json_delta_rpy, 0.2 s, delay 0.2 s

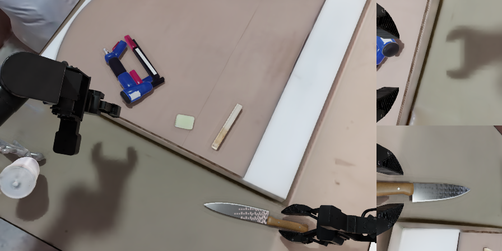R 288 -248 36, 10 68 -72, 99 -14 0, 46. L 524 289 182, 27 0 -96, 9 100 3, 77. Camera 155 15 1042, 37 3 -93, 9 -100 0

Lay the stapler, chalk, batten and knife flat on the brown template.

{"right": {"position": {"x": 0.1, "y": 0.2, "z": -0.1}, "rotation": {"roll": 0.0, "pitch": 0.0, "yaw": -0.2}, "grip": 0.07}}
